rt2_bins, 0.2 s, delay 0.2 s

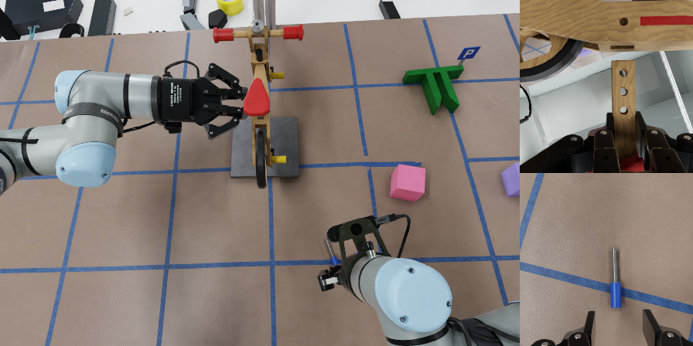R 288 -149 74, 25 7 -97, 26 -97 0, 44. L 549 13 281, 6 -97 -24, 94 -3 33, 20. Camera 179 -17 801, 41 4 -91, -2 -100 -6

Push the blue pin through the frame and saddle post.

0 129 128 122 128 128 128 171 128 128 128 128 128 128 255
